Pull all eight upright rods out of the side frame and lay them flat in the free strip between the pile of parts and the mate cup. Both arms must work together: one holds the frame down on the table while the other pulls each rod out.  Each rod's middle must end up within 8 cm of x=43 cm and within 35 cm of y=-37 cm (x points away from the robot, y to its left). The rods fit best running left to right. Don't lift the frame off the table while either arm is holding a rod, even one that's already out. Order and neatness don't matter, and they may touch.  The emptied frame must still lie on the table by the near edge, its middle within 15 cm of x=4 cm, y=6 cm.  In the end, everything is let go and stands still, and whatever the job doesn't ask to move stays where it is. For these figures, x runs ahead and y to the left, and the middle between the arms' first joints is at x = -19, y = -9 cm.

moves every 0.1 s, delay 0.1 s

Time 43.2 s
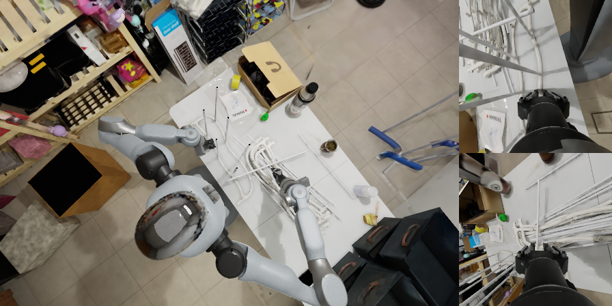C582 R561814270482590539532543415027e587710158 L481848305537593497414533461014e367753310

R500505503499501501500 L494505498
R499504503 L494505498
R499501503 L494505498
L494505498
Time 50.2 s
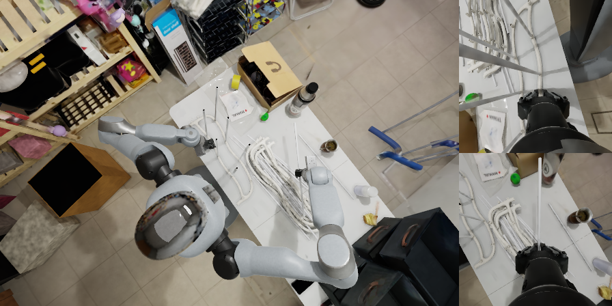C582 R597807270507599516598490516010e578667198 L481848305537593497414533461014e367753310

R517504499498483492492e487487526 L494505498
R520504497498483491492 L494505498
R518505497498484492492 L494505498
R518505498498483492492 L494505498
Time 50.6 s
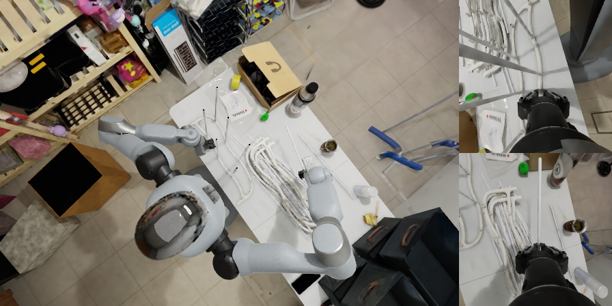C582 R604809270515597517589480540010e575665205 L481848305537593497414533461014e367753310

R517506499498483493492 L494505498
R517506498497484493492 L494505498
R524510499498489494492 L494505498
R530515500499494497492e512519500 L494505498
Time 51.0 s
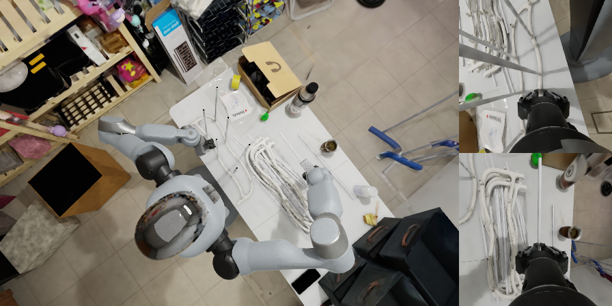C582 R611812271520596518575473560010e576667208 L481848305537593497414533461014e367753310

R525512498e513518495 L494505498
R524514501 L494505498
R526518504 L494505498
R529520502 L494505498
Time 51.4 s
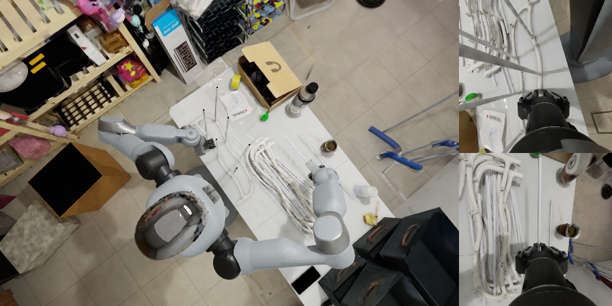C582 R622818271521596518574472561010e580674209 L481848305537593497414533461014e367753310

R529522501 L494505498
R528525503e512531504 L494505498
R525525502e511531503 L494505498
R522526505 L494505498
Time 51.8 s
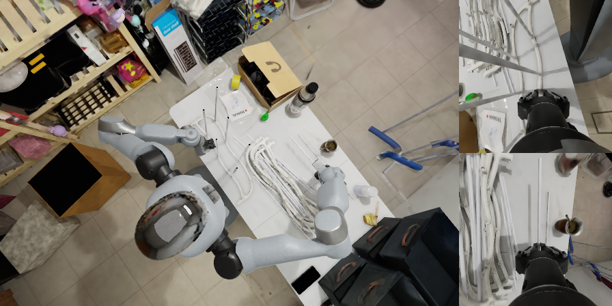C582 R632828272521596518574473561010e584686212 L481848305537593497414533461014e367753310

R521528506 L494505498
R518527506 L494505498
R511517503 L494505498
R508513503e503518500 L494505498
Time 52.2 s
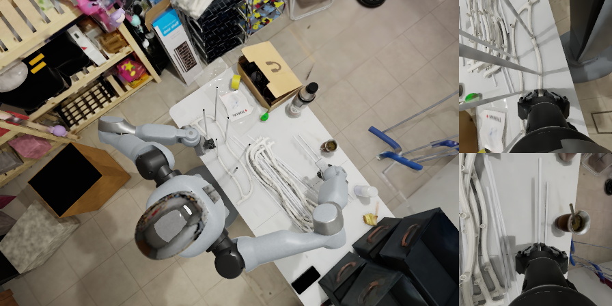C582 R638838274521596518574472561010e586697215 L481848305537593497414533461014e367753310

R507514504e503518499 L494505498
R506515503 L494505498
R505512502 L494505498
R504509503 L494505498
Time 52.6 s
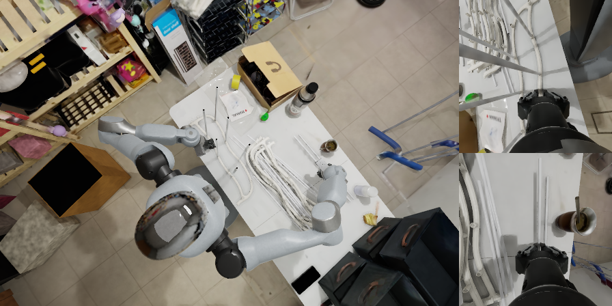C582 R641843275521596518574472561010e587703216 L481848305537593497414533461014e367753310

R503507503 L494505498
R503506502 L494505498
R503505502 L494505498
R502505502 L494505498
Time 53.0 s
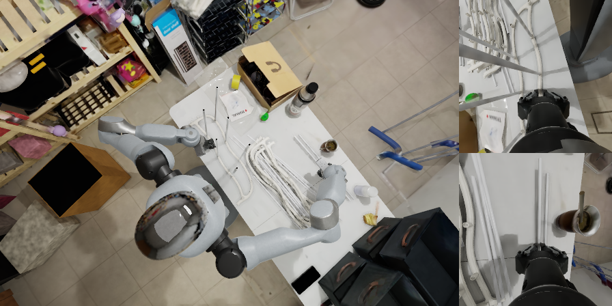C582 R642846276521596518574472561010e586706217 L481848305537593497414533461014e367753310

R501505502 L494505498
R501505501e502507497 L494505498
R501502501500499500514e502505496 L494505498
R501500500500500500510 L494505498
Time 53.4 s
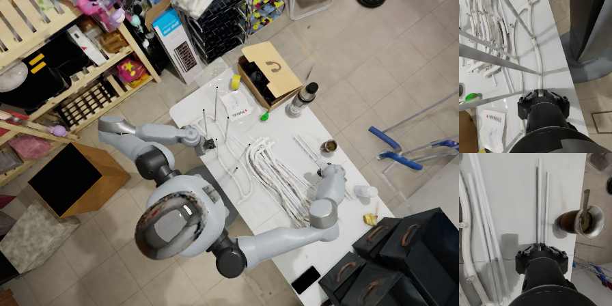C582 R642847277521596518574472562011e587708217 L481848305537593497414533461014e367753310

R501500499500500500507 L494505498
L494505498
L494505498
L494505498
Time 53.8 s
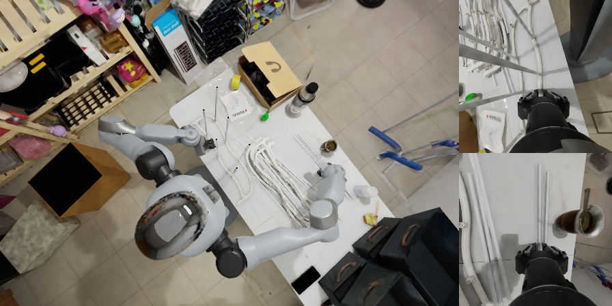C582 R642847277521596518574472561018e587708216 L481848305537593497414533461014e367753310

L494505498
L494505498
L494505498
L494505498
L494505498
L494505498
L494505498
L494505498
L494505498
L494505498
L494505498
L494505498
L494505498
L494505498
R495482497503499503500 L494505498
R489465494505499506500 L494505498
R479454492508499510500 L494505498
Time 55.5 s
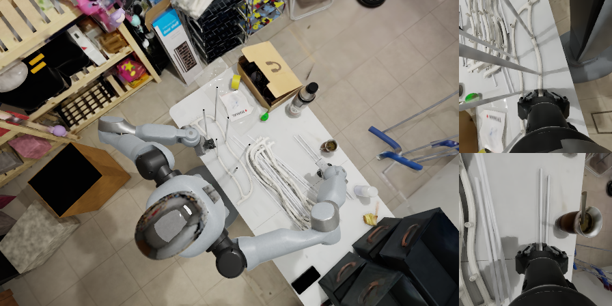C582 R640841275517596521574473561018e588703211 L481848305537593497414533461014e367753310

R467455493511497513500 L494505498
R457461492512497514500 L494505498
R452465492512498514500e502482447 L494505498
R448468494512497515505e500489447 L494505498
